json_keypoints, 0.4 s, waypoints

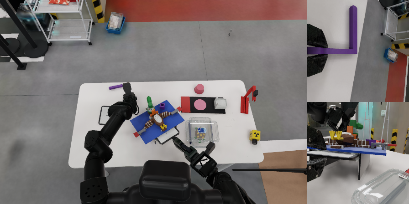R 345 -90 122, 72 61 -34, -24 -24 -94, 18. L 707 188 22, 70 16 -69, 22 -98 0, 12. Camera 1 41 1280, 45 -2 -89, -3 -100 1
{"right": {"points": [258.7, -162.8, 162.1, 349.5, -85.4, 139.3, 340.5, -94.5, 103.8]}, "left": {"points": [622.6, 168.5, 105.3, 710.7, 171.8, 22.4, 703.6, 203.2, 22.3]}}

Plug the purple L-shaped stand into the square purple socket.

{"right": {"points": [253.5, -155.2, 150.1, 346.0, -79.3, 129.3, 337.4, -87.3, 94.4]}, "left": {"points": [623.7, 168.0, 106.3, 709.4, 177.7, 22.3, 704.9, 197.2, 22.4]}}
